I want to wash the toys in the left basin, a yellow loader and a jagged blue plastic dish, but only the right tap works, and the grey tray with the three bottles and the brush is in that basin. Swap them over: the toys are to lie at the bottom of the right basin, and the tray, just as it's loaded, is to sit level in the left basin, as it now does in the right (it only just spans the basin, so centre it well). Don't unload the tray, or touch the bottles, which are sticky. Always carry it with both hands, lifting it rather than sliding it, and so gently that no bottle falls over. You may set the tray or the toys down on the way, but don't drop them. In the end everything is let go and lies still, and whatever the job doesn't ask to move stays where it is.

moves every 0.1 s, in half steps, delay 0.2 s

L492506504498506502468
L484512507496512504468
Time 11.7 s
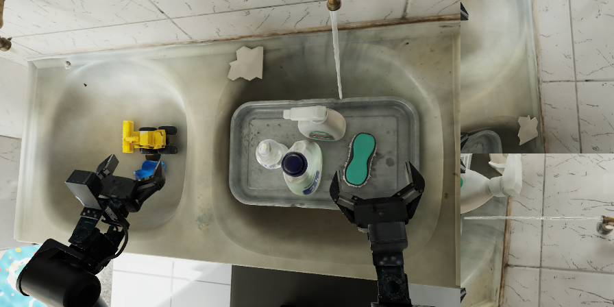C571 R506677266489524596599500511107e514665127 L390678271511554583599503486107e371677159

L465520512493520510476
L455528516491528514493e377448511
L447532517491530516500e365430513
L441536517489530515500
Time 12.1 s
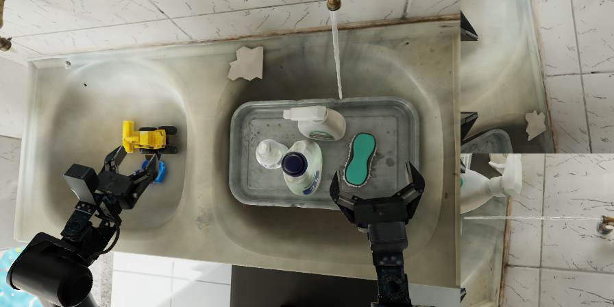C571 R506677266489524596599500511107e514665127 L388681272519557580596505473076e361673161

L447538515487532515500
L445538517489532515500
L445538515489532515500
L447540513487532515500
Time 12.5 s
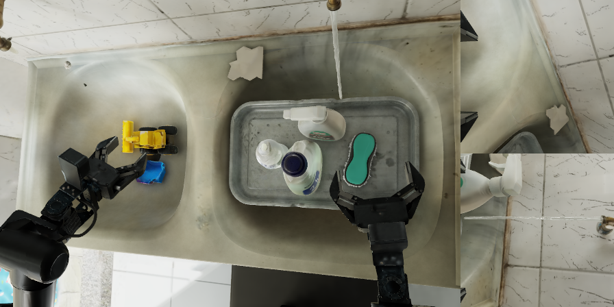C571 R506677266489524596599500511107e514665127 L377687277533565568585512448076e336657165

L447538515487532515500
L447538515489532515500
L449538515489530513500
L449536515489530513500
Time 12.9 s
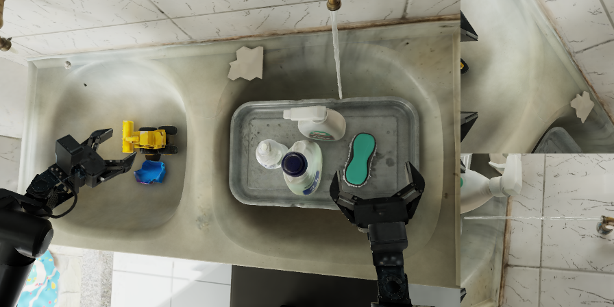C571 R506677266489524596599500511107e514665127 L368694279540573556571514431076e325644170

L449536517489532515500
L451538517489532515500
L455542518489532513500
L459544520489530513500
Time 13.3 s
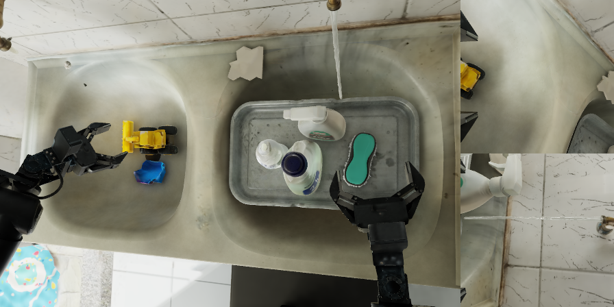C571 R506677266489524596599500511107e514665127 L359701282544580540551514415076e320635180

L463546522491530514500
L471546522491532512500
L477552521491530510500
L481548521493526510500
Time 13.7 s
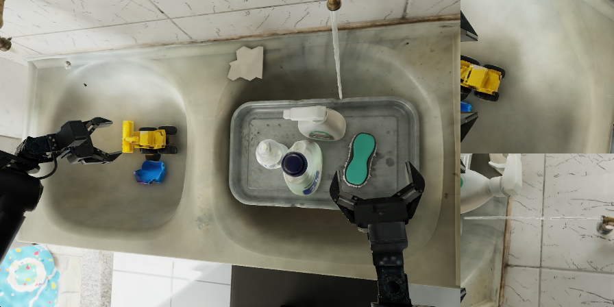C571 R506677266489524596599500511107e514665127 L351711284543587522527511404076e322637190

L487534515496518506500
L491526514496514504500
L491526512496514506500
L493524510496512506500
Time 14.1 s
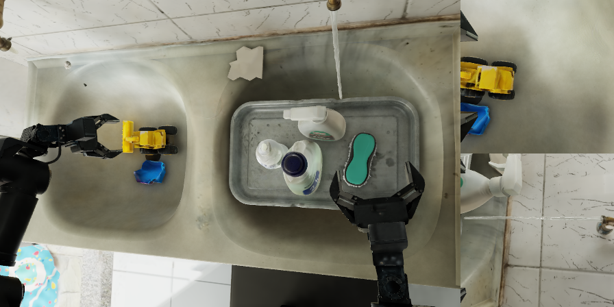C571 R506677266489524596599500511107e514665127 L347720287540591509508507401076e329644200

L494520508498510504500
L496516508498508502500
L496512504
L498508504498504502500
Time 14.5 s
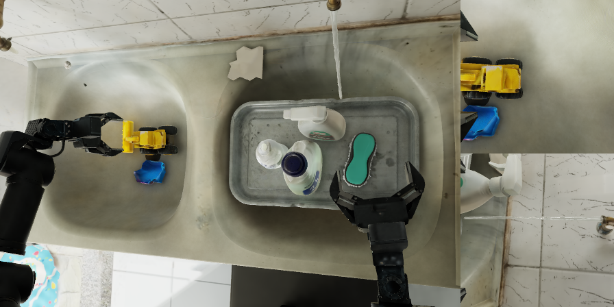C571 R506677266489524596599500511107e514665127 L346724288538592505501505400076e332646204

L496510504498506504500
L498510506498506502500
L496512504498506502500
L498508502
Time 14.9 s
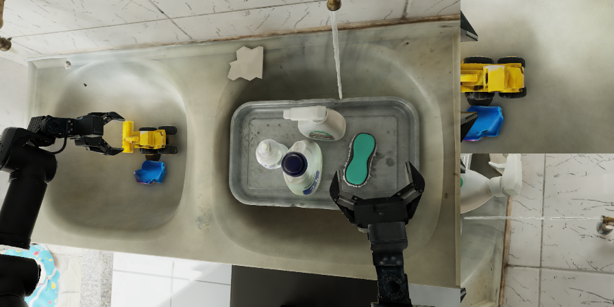C571 R506677266489524596599500511107e514665127 L345726289537593501497503400076e335647208

hold
hold
hold
hold
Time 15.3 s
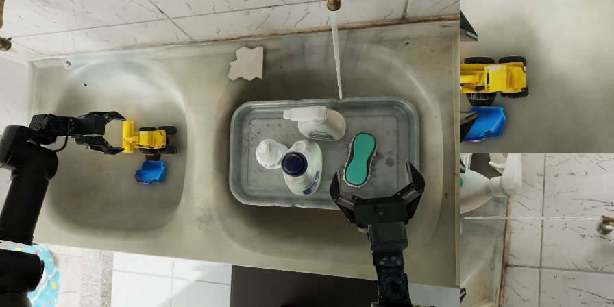C571 R506677266489524596599500511107e514665127 L345727289536593500495502400076e336647210

L502508500
L504516500
L512534501
L518546501
L524558499
L524560499
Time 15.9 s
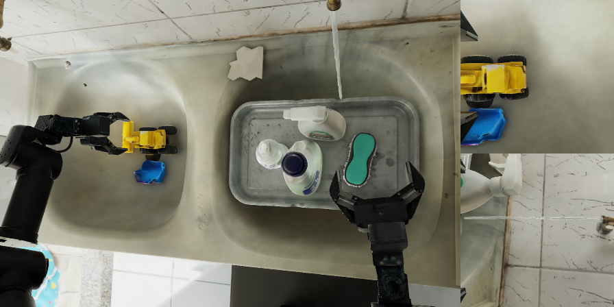C571 R506677266489524596599500511107e514665127 L346732289536593501495502400076e338649211

L522550499
L516540501
L510528503
L508520500
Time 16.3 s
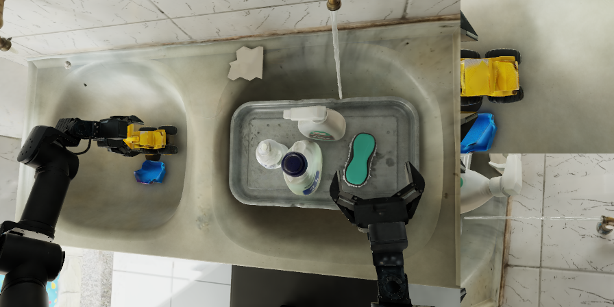C571 R506677266489524596599500511107e514665127 L351743289536593500495502400076e345652215

L504508502500502500460
L502502500500502500460
L500500502500500500460
L500500500500500500460
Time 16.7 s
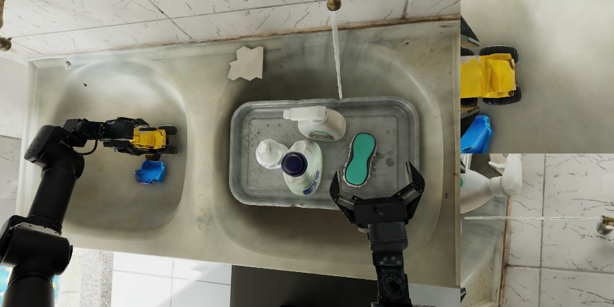C571 R506677266489524596599500511107e514665127 L352747289536593500494502400056e348653218

L498500500500500500460
L498500500500500500460
L498500500500498500460
hold
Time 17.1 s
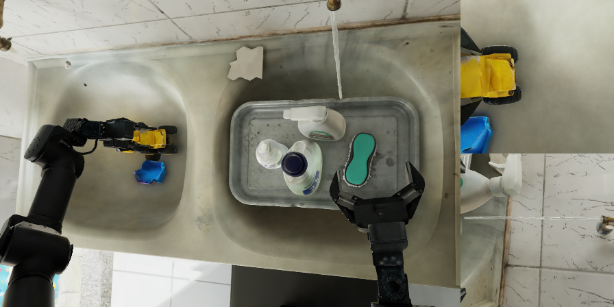C571 R506677266489524596599500511107e514665127 L352746289536593500494502400042e348653219

hold
hold
hold
L500490500
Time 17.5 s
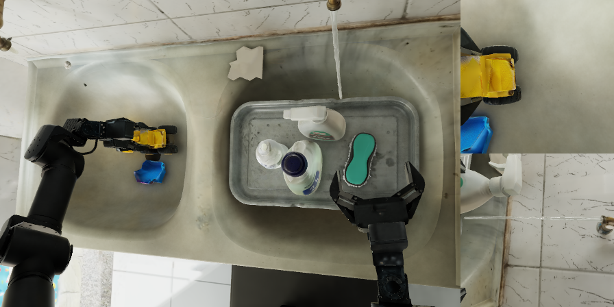C571 R506677266489524596599500511107e514665127 L352746289536593500494502400042e348653218

L500480500
L502460502
L504444502
L504452502
L504466500
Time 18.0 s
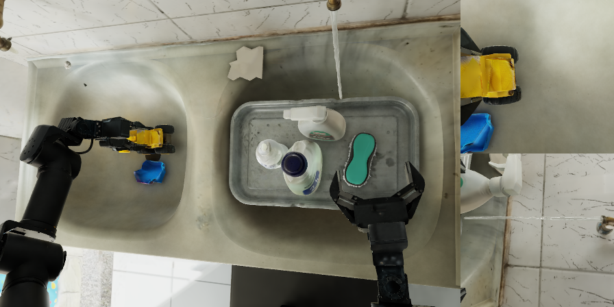C571 R506677266489524596599500511107e514665127 L351741289536593500495501400042e344652215

L504484498
L504494502
L504498500
L504498500
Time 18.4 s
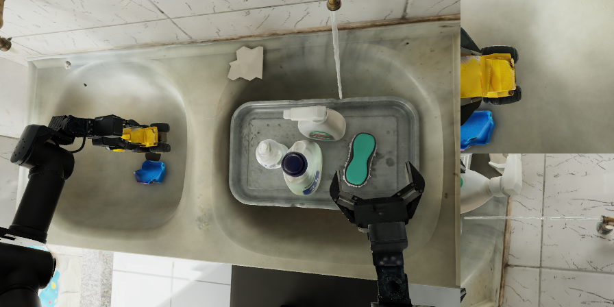C571 R506677266489524596599500511107e514665127 L351735289536593500495502400042e340651211

L504498502
L504498502
L504498502
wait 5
L502490498
L502478494
L503452488
L503432480
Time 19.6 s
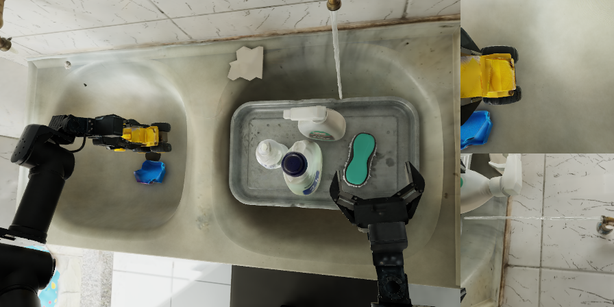C571 R506677266489524596599500511107e514665127 L353734289537593500495502400042e339650210

L507410476
L508398472500500502490
L510392472
L510392470502500502490
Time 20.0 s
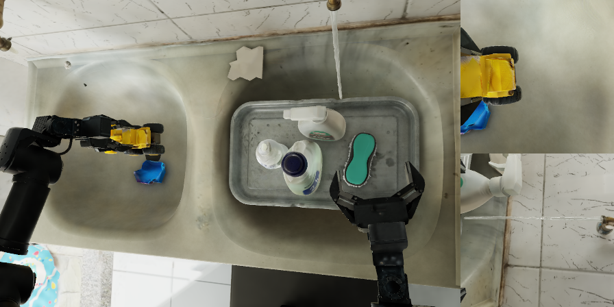C571 R506677266489524596599500511107e514665127 L354719285537593500496502400042e331645203

L516398463
L522400457500498504490
L537416442
L548428433500500502490
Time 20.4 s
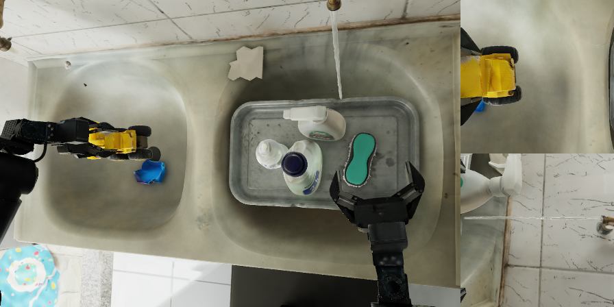C571 R506677266489524596599500511107e514665127 L357697279537593501497502400042e322632195

L546460430
L542482436498500504490
L542492436
L520496457498500506490
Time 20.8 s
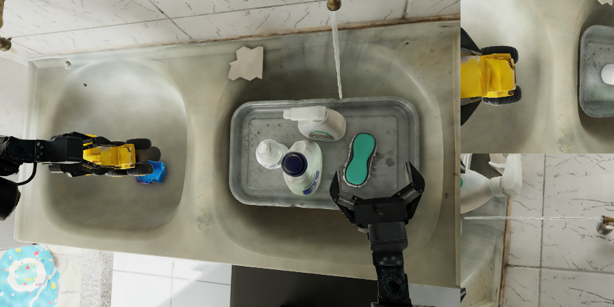C571 R506677266489524596599500511107e514665127 L367684267537593502499502400042e316614190

L520504459
L537506452
L547504442498500502490
L528502463
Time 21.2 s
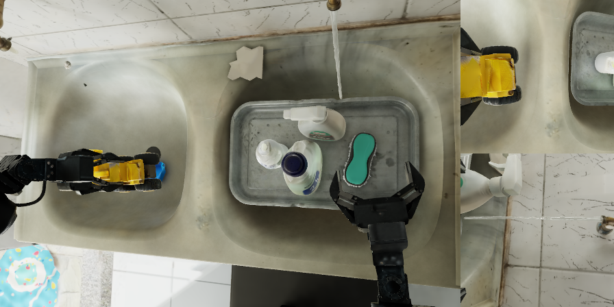C571 R506677266489524596599500511107e514665127 L374683258536593502501501400042e316598190

L530504464
L536506456
L547506440498498500490
L528504463
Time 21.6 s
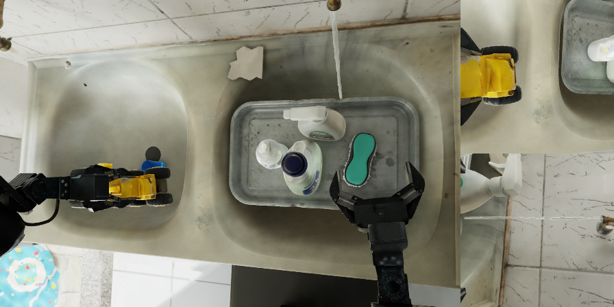C571 R506677266489524596599500511107e514665127 L381684250535594501501501400042e316595190

L532502464
L540504456
L553506443500500500490
L532504464
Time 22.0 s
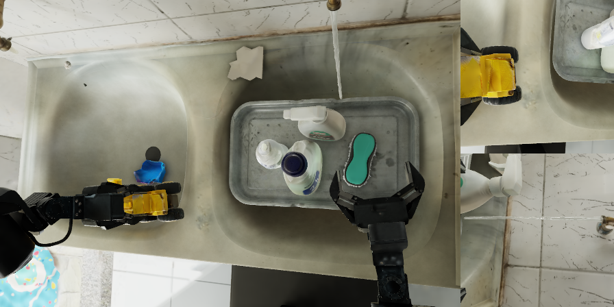C571 R506677266489524596599500511107e514665127 L390685239534594501503500400042e316598190

L536502464
L534504464
L544502456498500498490
L536502466
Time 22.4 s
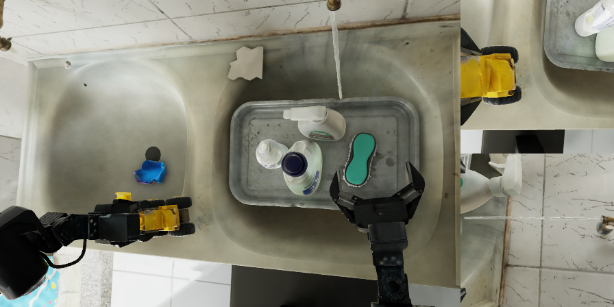C571 R506677266489524596599500511107e514665127 L395686232533594502504500400042e316607190

L527500479e508536506
L517506487e504514506
L510512493
L513514489
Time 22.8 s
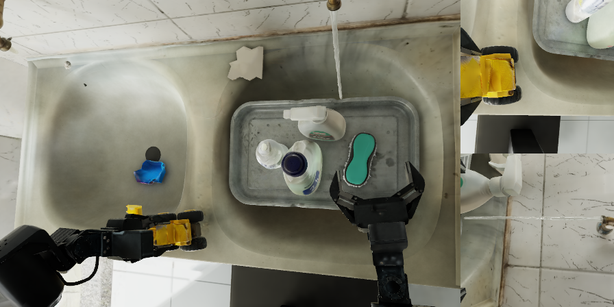C571 R506677266489524596599500511107e514665127 L401687226534594501504499400042e317623190

L511512489
L509508490
L506504494
L502506498e498488506
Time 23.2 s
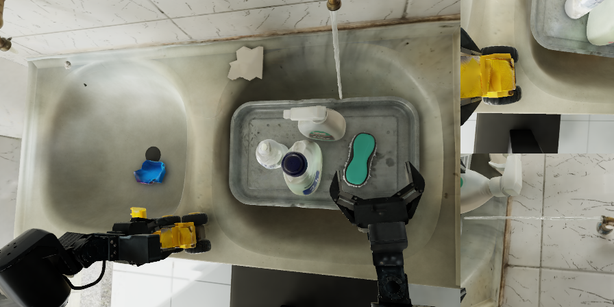C571 R506677266489524596599500511107e514665127 L403689224534594501504499400042e318626191

L500510502e496482506
L496512506
L498512504
L500508502500498500534
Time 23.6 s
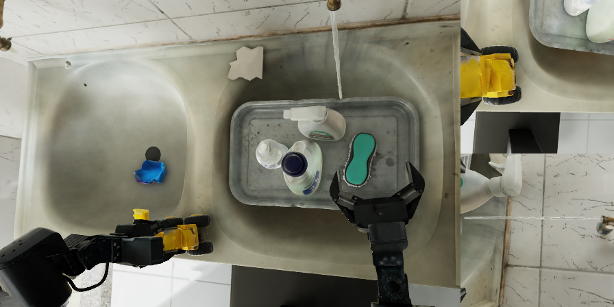C571 R506677266489524596599500511107e514665127 L404691223534594501504499400042e318625192

L498504502500498500534
L500502500500498500530e498492500
L498502500500500500512
L498500504
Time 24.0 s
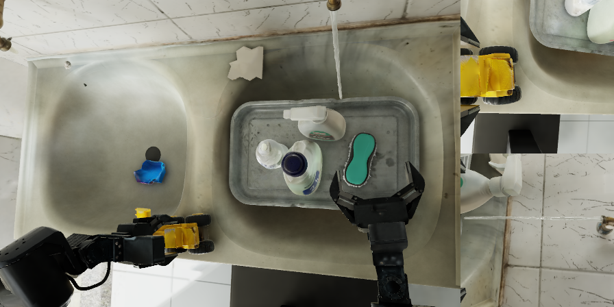C571 R506677266489524596599500511107e514665127 L404692223534594501504499400068e318625192

L496502504
hold
hold
hold
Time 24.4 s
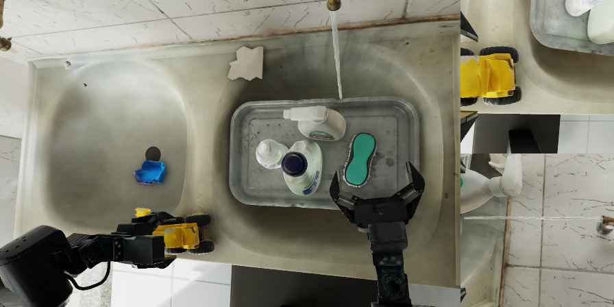C571 R506677266489524596599500511107e514665127 L403692224534594501504500400074e318624192

hold
hold
hold
hold
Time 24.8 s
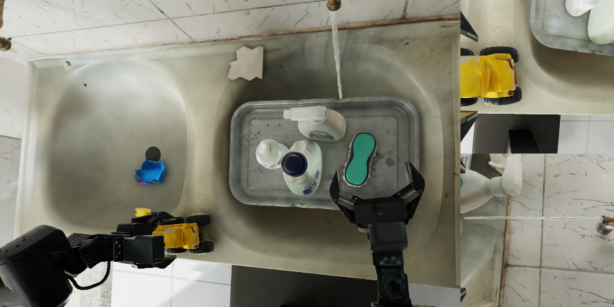C571 R506677266489524596599500511107e514665127 L403692224534594501504500400074e318622192

hold
L492494500
L482488499
L458472504
L438462505
L421466518502498506521
L419476520502500508522
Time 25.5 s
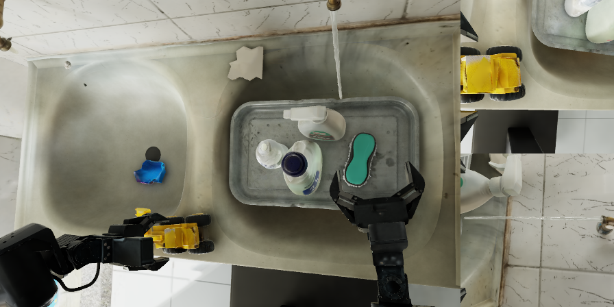C571 R506677266489524596599500511107e514665127 L398686224537593501503500400074e317603188

L425480520502500506516
L432498528500502506500
L436514543500502508500
L443522547500504508500
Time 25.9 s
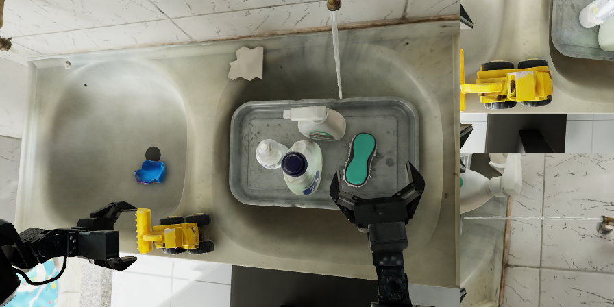C571 R506677266489524596599500511107e514665127 L385683228534594501502500400096e320579182

L469514526e501502516
L471514526500502502500e499504516
L456520536500506506500
L447524547500506506500
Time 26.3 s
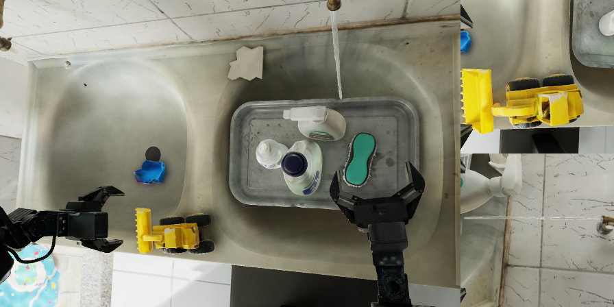C571 R506677266489524596599500511107e514665127 L376685235530596501500501400096e320579183

L470516528
L470516528500502504500
L460522538500504506500
L451526547500504506500
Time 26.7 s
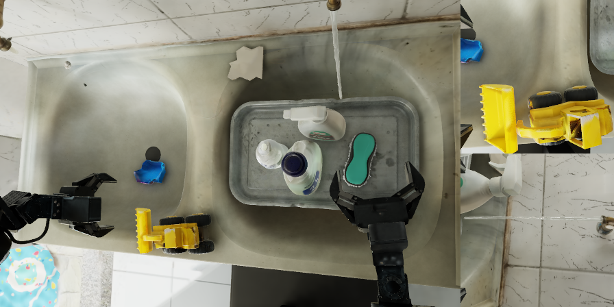C571 R506677266489524596599500511107e514665127 L368689242526597500496501400096e319582186

L470518528
L473522527500504502500
L462534534502506504500
L454542542502504506500
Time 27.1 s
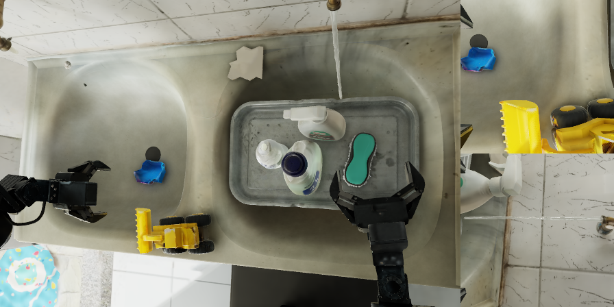C571 R506677266489524596599500511107e514665127 L360693250523597499493500400096e317589188

L475526523
L481532519500502502500
L473546527500504504500
L468560528498502502500
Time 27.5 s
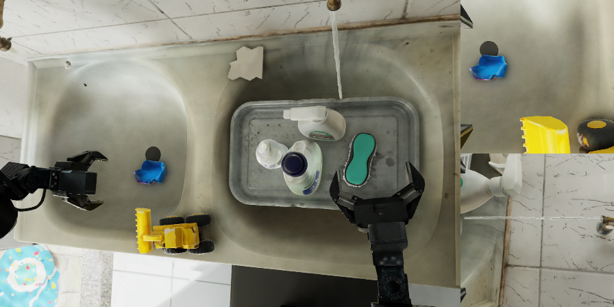C571 R506677266489524596599500511107e514665127 L352699256519598499490501401096e316599189

L483538519
L487542515500500500500
L483554517502504504500
L485568517500502502500
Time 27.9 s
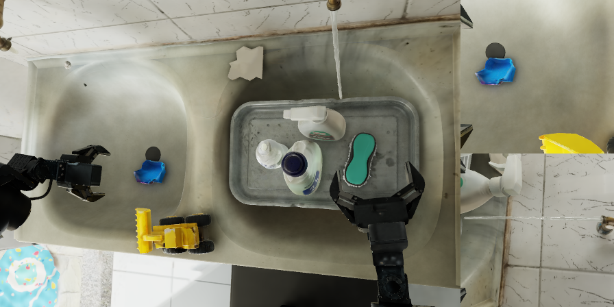C571 R506677266489524596599500511107e514665127 L347708260516599498488500401096e316615188

L491542512
L495544510500500500500
L491558510502504502500
L494574506
